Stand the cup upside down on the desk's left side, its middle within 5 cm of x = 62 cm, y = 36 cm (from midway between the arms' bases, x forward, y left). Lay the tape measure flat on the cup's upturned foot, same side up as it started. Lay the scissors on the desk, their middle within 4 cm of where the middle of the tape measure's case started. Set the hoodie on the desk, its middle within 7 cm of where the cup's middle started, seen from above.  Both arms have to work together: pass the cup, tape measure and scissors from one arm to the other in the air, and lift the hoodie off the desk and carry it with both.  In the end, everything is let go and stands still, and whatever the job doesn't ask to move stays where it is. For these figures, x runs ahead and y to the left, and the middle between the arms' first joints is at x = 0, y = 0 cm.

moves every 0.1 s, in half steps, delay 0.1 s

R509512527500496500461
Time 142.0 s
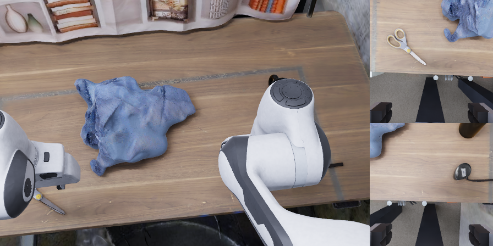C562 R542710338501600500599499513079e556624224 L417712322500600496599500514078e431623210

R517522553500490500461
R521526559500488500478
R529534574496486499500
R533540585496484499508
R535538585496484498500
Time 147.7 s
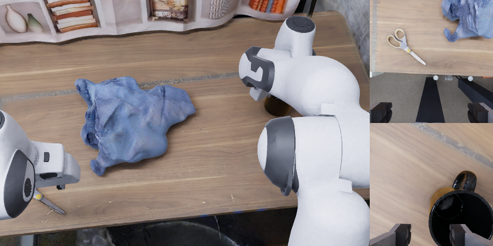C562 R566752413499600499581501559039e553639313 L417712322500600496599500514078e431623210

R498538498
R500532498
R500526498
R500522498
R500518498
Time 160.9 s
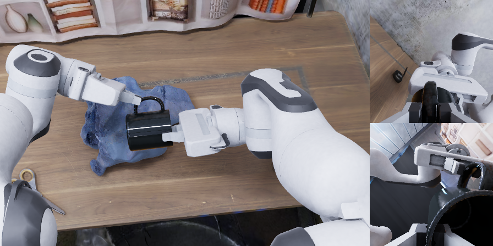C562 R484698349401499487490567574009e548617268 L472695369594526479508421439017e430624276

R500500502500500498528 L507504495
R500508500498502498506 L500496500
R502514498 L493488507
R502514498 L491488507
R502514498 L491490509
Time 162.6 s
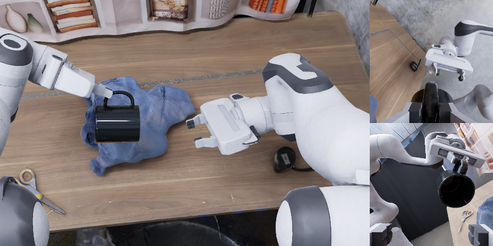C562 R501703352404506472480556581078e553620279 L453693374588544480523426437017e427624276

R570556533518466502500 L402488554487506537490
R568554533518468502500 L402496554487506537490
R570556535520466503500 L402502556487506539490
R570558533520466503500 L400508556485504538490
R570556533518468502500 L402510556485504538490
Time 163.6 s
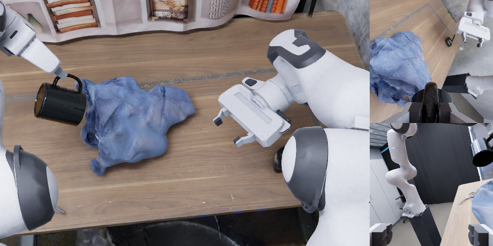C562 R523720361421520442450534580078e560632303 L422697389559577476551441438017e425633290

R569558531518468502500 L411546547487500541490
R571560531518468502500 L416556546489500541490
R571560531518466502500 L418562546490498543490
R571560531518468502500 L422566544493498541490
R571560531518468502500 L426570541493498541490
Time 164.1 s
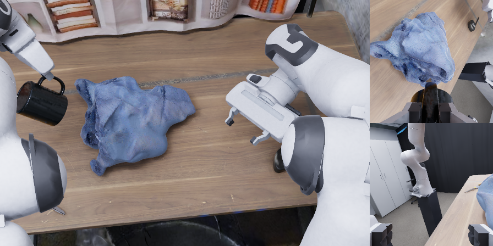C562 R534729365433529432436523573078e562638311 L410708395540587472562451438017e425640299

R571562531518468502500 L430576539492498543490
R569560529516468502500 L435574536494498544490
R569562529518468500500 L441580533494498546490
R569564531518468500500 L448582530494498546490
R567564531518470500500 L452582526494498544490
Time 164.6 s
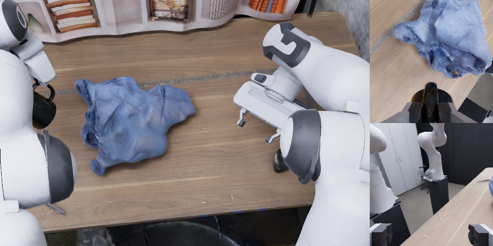C562 R545738369447539425423515562078e564645317 L400723399520594471571466438017e427646305

R566568533520470501500 L457586521494498544490
R566572533522470499500 L458590517494498546490
R564572532522470499500 L460588513494498544490
R564572532522470499500 L463590509494498544490
R564572532522468499500 L465592508494498544490
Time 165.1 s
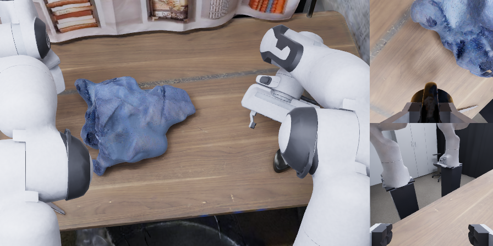C562 R555747373462549422413508548078e565650321 L396739403497595469576482437017e432653310

R561570530522470501500 L467588506496498544490
R563574530522468501500 L471588504497498536490
R561572528522470501500 L473582505496496528490
R557568525520472499500 L473572503497496522490
R546556520514478500500 L471552502498496518490
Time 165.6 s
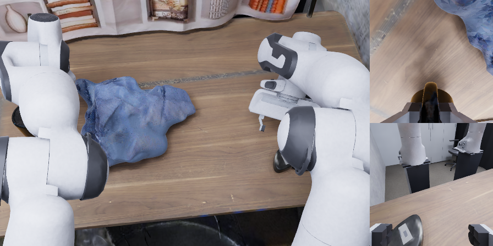C562 R565757377476560424405503532078e565653324 L394756403481593468577494437017e437661314

R541550513512480500500 L473536505498496514490
R537548511512482500500 L477524505498496512490
R533546508512484500500 L479518505499496510490
R530544506510486499500 L481514508499498510490
R528540502508488499500 L481514508499498510490
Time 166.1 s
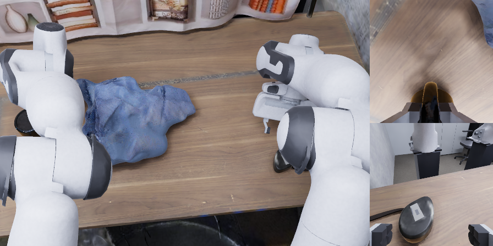C562 R570763380485566427402501522078e566655325 L393763403478592468577496437017e437665315

R527538497508488501500 L481516508499496510490
R527536495508490501500 L483516506499496510490
R525536495506490499500 L483516506499496508490
R523534495506490499500 L483514508499498508490
R519528494504492499500 L485512508499498508490
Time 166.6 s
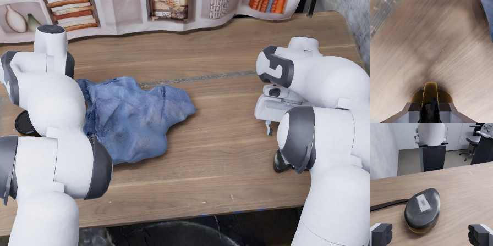C562 R573766381488569429401500517078e566656325 L393765403477592468578497437017e438665316

R517524494502494500500 L485508508499496508490
R515522494 L485506508499496508490
R513520494 L485506508499496508490
R513520494 L485506508499496508490
R513520494 L485506508499498508490
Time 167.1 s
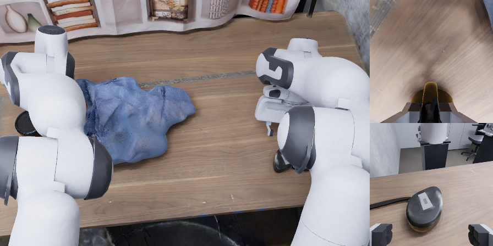C562 R573767381489570429401500515078e566656325 L393765403477592468578497437017e438666316

R513520496 L487506508499498506490
R513520496 L489504507
R511518495 L489502507
R510516497 L489502505
R508514497 L489502505
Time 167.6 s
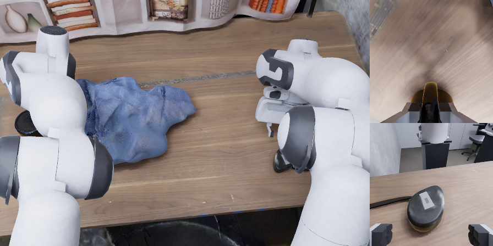C562 R574768380490570429401500515078e566656325 L392766403475591467578499437017e438667316

R508512497 L489502505
R508512497 L489502505
R508512497 L489502505
R508512497 L491502505
R508512497 L496500503
R506510497
R504508499
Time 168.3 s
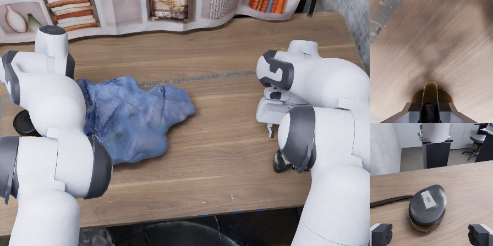C562 R575769380490570429401500514078e566656325 L391766404474591468578500438017e437667317

R502504500
hold
hold
hold
hold
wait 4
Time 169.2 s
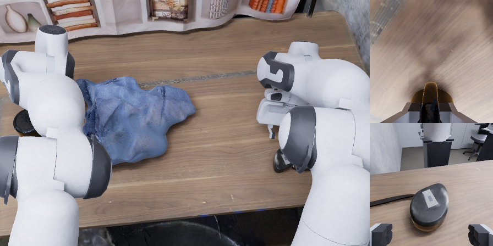C562 R575770380490570429401500513078e567657326 L391766404474591468578500438017e437668317

hold
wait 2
R503504494 L498504500
R504508486 L498510500
R503516478500502500500 L498510500500500500526
R500522470 L498510500500500500526
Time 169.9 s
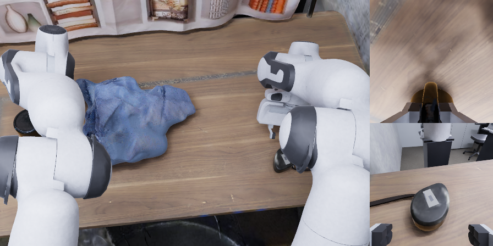C562 R575770380490570430401500514078e567657326 L391766404474591467578500438017e437668317

R497528463500504500500 L498510500500500500525
R495530459 L500508500
R493530459 L505484509
R493526461 L512458516
R492520465 L514436520
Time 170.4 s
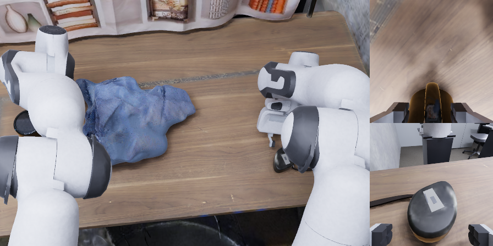C562 R576776375489570430401500515078e568657325 L391766404474591467578499438042e436668317

R494514471 L514428518
R495508475 L512428514
R496502481 L507448507
R496498485 L504458502
R497496490 L502466498
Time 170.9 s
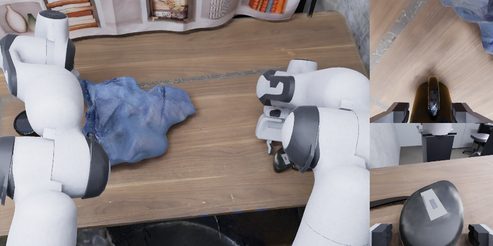C562 R575780371489570430401499515078e568657325 L393755408474591467578500438042e436666316

R497494490 L502468498
R497494490 L504468497
R497494490 L504468499
R499494490 L504470497
R499494490 L504470497
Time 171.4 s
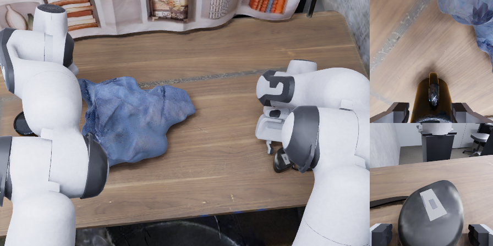C562 R575780371489570430401499514078e568657325 L393751408474591467578500438042e436664316

R499492492 L504472497
R499492492 L504478497
R499494494 L502484496
R499494492500502498460 L502488496
R499494494500502498460 L501490494
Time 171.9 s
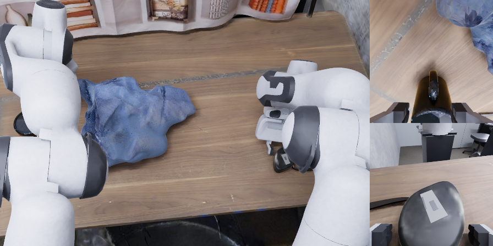C562 R575780371489570430401499515070e568656325 L394748409474591467578500438042e436663315

R499494494500502498460 L503492494
R499494494500502498460 L503492494
R499494494500502498460 L503492494
R499494494500502498460 L503492494
R499494494 L503492494
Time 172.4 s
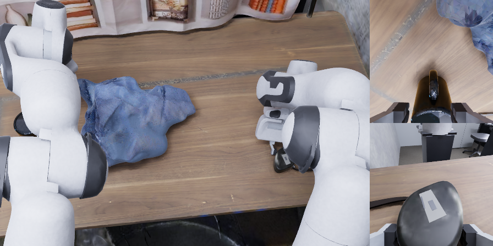C562 R575780371489570430401499515058e568656325 L394748409474591467578500438042e436663315

R499494494 L503492494
R499494496 L503494494
R500496498 L501496494
L501500494
L501502494
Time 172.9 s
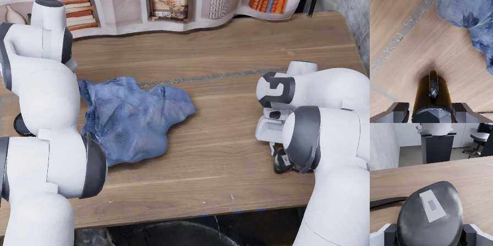C562 R575779370489570430401500515058e568655324 L394747409474591467578500438042e436663315

L501502494
L501502494
L501502494
L501502494
L502500496
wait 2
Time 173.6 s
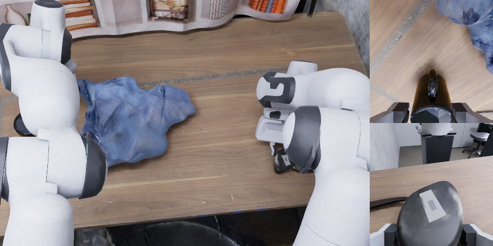C562 R575779370489571430401500515058e568655324 L394747408475591467579499438042e436662315

hold
hold
hold
hold
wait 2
L498500504
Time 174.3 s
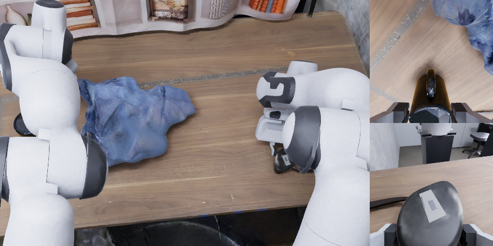C562 R575779370489571430401500515058e568655324 L394747408475591466578499438042e436661314

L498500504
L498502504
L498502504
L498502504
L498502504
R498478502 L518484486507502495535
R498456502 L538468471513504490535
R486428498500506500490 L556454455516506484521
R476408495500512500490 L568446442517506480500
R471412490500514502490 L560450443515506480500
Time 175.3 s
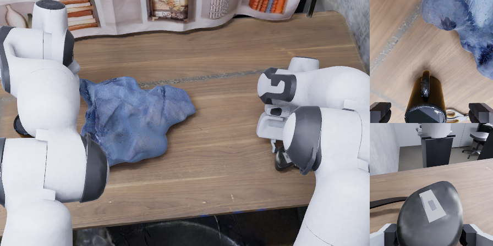C562 R575774371489571430401501516058e567652323 L399744406477593472577500436078e438655310

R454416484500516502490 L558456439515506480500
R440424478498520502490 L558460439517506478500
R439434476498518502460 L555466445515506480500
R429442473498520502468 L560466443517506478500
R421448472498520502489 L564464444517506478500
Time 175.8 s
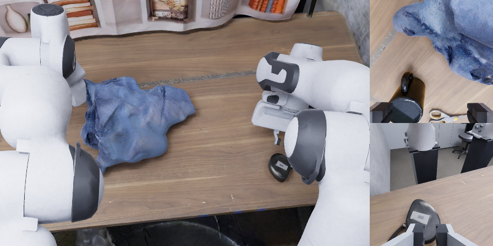C562 R566759371482571432404501526006e565644316 L409735397484597481575499434076e439640298

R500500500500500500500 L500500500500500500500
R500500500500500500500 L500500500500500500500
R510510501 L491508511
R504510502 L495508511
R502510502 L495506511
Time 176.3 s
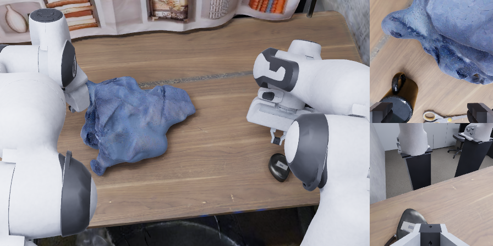C562 R562755370480572434405501530000e564640313 L412733393487598484574499433076e438635292

R500510502 L495506511
R500510502 L495506511
R497518506498484502540 L495506511
R495526509498468502540 L495506511
R492532513498454502540 L494504513
R490534519498446502540 L496502514
R489536521498442502532 L496500514
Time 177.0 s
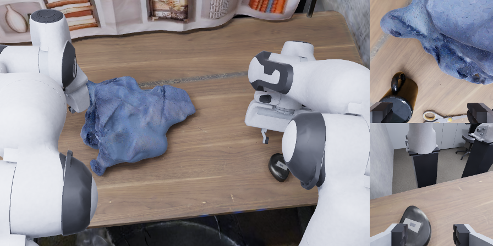C562 R562757370488572431402501518054e563642315 L412734392487598484574499433076e439635292

R491534521498442502517 L498498512
R493536519498442504500 L498498512
R497536520498444504500 L498498512
R500538516499444504500 L499498510
R502540516499444504500 L499498510
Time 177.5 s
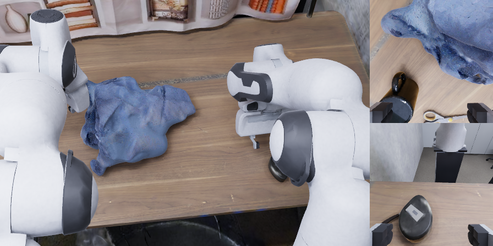C562 R561762371512570430401501483077e559645318 L412734393487598484574499433076e439635293

R502538512501446504500 L499498510
R501536506501450504500 L499498510
R502530500499456504500 L499498510
R502526496500460502500 L499498510
R505524495500460502500 L499498508
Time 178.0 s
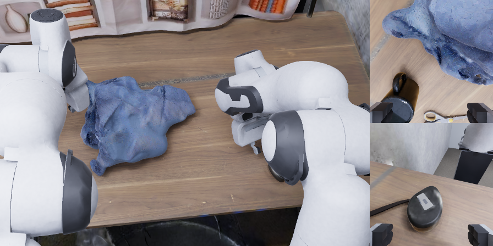C562 R562767372531570436410500456077e556647320 L412734393487598484574499433076e438636293

R505524493501460504500 L499500504
R503518492501468504500
R501512494501478504500
R499504496502486502500e507494495
R498500500502490502500e507494495
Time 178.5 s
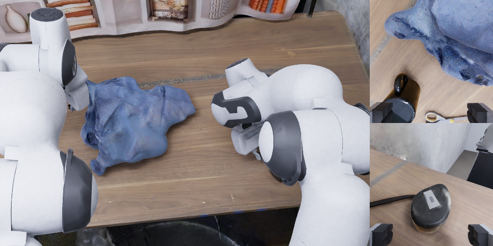C562 R563771371541570441419499442077e555647320 L412734394487598484574499433076e438636293

R498498500502492502500
hold
hold
hold
hold
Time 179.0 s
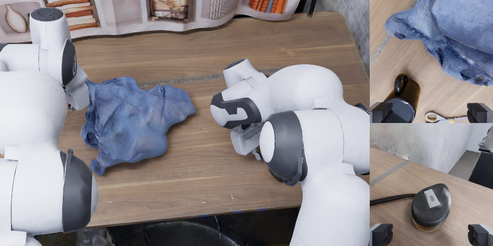C562 R563770372543570443420499440077e556647320 L412734394487598484574499433076e438636293

hold
hold
hold
hold
hold
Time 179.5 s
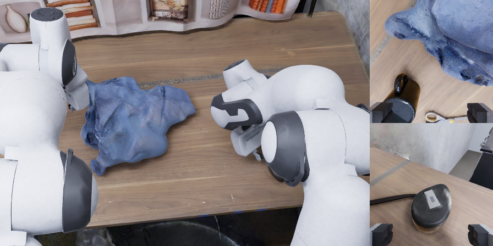C562 R563770371543570443421499439077e556646320 L412734394487598484574499433076e438636293

hold
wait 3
R509514493500504500500
R518526486500508500500
R523536477500510500500
R523540475500512500500
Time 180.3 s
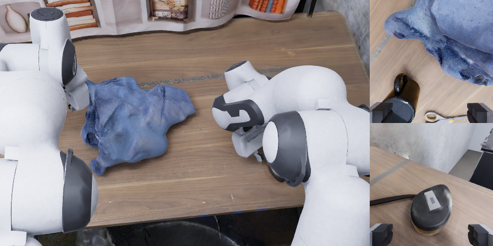C562 R564771370542571443421499439077e557646319 L412734394487598484574499433076e438636293

R519538478500510498500
R514536482501510496500
R510532487501508496500
R507528489501506496500
R507526491501506496500e513514510
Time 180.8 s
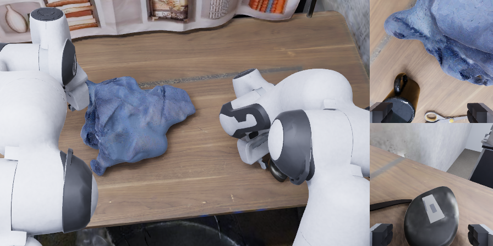C562 R567776366539571442419497442077e559647320 L412734394487598484574499433076e438636293

R509526491501506496500e515514510
R509526493502504496500
R507528493502504496500
R503522494502504496500
R498518498501504496500
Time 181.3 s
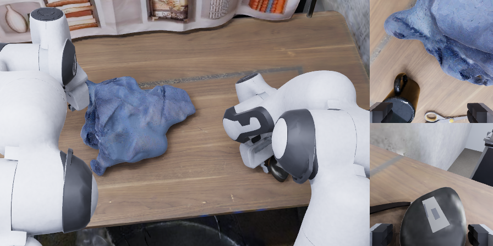C562 R569778364539571442419497442077e561647320 L412734394487598484574499433076e438636293

R496514499501504496500
R496512503501504496500
R498512504501504496500
R498512502501506496460
R498512502501506496460
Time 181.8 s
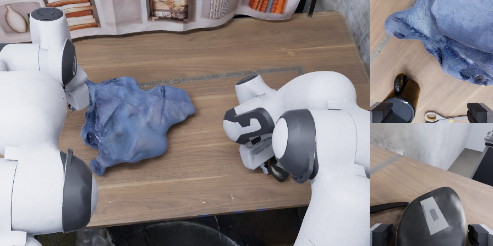C562 R569779363539571442419497442069e561647320 L412734394487598484574499433076e438636293

R498512502501506496460
R499512504501504496460
R499512504501504496460
R498512504501504496460
R498512504501504496490
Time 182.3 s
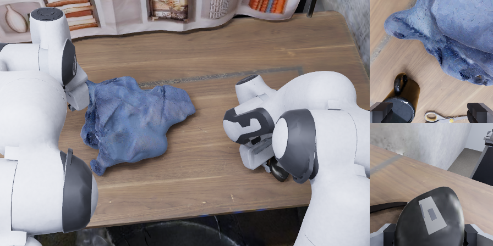C562 R569779363539571442418498442059e561647320 L412734394487598484574499433076e438636293

R499512504
R499512504
R498512504
R499512504
R498512504
R498512504
R498512504
R498490504 L518494484504500497500
R498466504 L536490468511498491500
R488438502501514496490 L552484454516498488500
R478410499501524496490 L562480441518498484500
R474402495498528498490 L558478439518498484500
R459398493498532498490 L559480435520498484500
R447404489496536498490 L559482433520498482500
